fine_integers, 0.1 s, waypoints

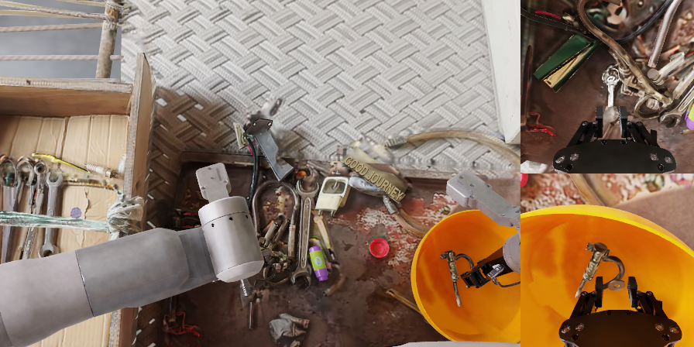R 281 -293 27, -2 11 -99, 57 -82 -10, 30. L 274 86 48, 1 -1 -100, 30 -95 1, 18. Camera 131 53 988, 31 0 -95, 1 -100 0
28070,-29260,2710,-28900,-9017,-274,2966,27371,8557,4822,30988,4789,74,1846

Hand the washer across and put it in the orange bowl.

28070,-29221,2727,-28800,-9018,-320,3270,27093,8534,4008,30986,4899,-109,1534
